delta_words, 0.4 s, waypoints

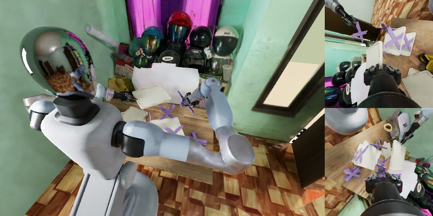R 151 621 759, -31 78 54, -47 -62 63, 31. L -214 715 916, 85 48 23, -43 87 -22, 17. Camera 1134, 0 66 75, 100 0 0

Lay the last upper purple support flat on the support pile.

R right 118 down 121 near 7 tipaway 3 ccw 2 tipright 21 close 31 L left 110 down 98 away 75 ccw 20 tipright 1 close 17
